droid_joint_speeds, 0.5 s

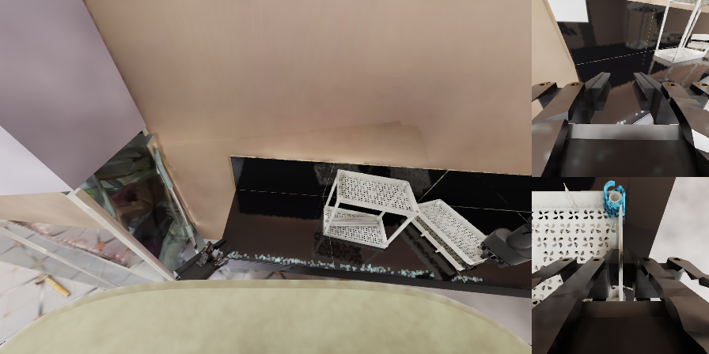R joints -68 8 47 -74 59 60 77, 395 -869 101, 11 -44 -89, -97 -25 1, 4. L joints -55 -84 122 -103 32 -3 -17, 445 155 106, 77 -57 -28, -59 -81 0, 33. Torso joints 198. Base. Camera 117 1 820, 71 0 -70, 0 -100 0

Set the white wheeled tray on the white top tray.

[0.00, 0.00, 0.00, 0.00, 0.00, 0.00, 0.01, 0.58, 0.00, 0.00, 0.00, 0.00, 0.00, 0.00, 0.00, 0.54, 0.000, 0.000, 0.000, 0.000]
